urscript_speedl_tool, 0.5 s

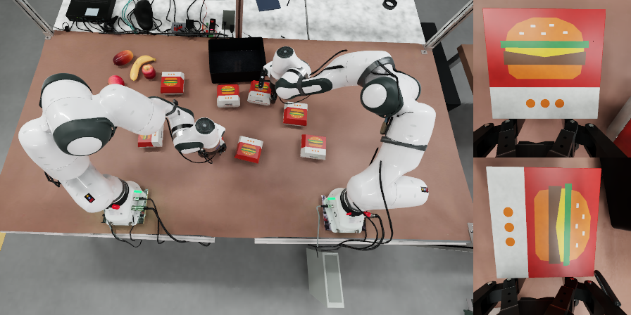R 220 1109 710, 2 100 3, 18 -3 98, 60. L -105 1108 365, 0 100 1, 96 -1 28, 59. Camera 1133, 1 95 30, 100 -1 0

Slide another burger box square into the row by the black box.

speedl(in_tool([0.012, 0.024, 0.000, 0.00, 0.00, -0.29]), a=5) # right
rq_move(83) # right
speedl(in_tool([0.123, -0.001, 0.000, -0.01, 0.00, -0.01]), a=5) # left
rq_move(88) # left
